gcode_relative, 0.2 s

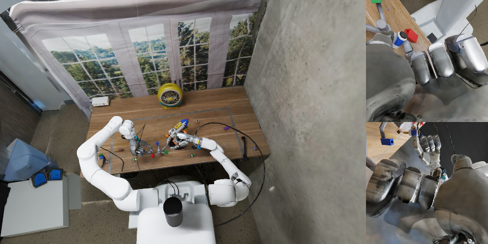R 400 28 232, -48 85 -24, -85 -51 -12, 29, tips -37 -146 238, -35 -184 238, -11 -149 138, 8 -150 135, 27 -154 126. L 419 171 127, -21 -86 -47, -46 51 -73, 14, tips -50 155 230, -49 177 230, -27 152 133, -6 155 129, 17 164 122. Camera -182 -35 1406, 55 -3 -84, -7 -100 -1

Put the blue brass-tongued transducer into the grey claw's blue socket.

T1 G91 G1 X0.0 Y0.0 Z0.0 A0.0 B0.0 C0.0 S31.9
T2 G91 G1 X3.6 Y-13.5 Z6.1 A0.4 B0.9 C1.3 S0.0
